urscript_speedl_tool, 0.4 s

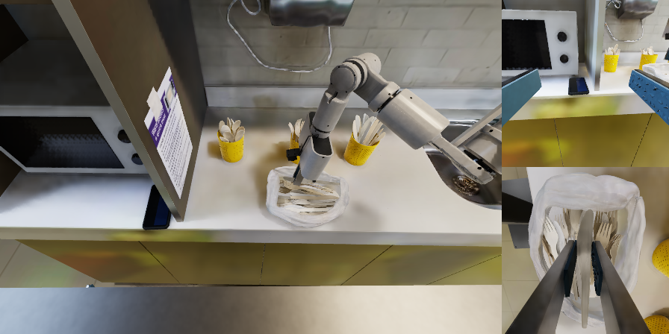R 137 570 408, -15 99 -5, 8 6 100, 15. L -282 546 97, 8 -1 100, 100 0 -8, 94. Base. Head 0 52. Camera 681, 0 78 62, 100 0 0

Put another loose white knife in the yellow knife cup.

speedl(in_tool([-0.012, 0.089, -0.129, -0.75, 0.26, 0.81]), a=5) # right
rq_move(227) # right
speedl(in_tool([0.000, 0.000, 0.000, 0.00, 0.00, 0.00]), a=5) # left
rq_move(0) # left
set_base([0.000, 0.000, 0.000])
set_head([0.00, 0.00])
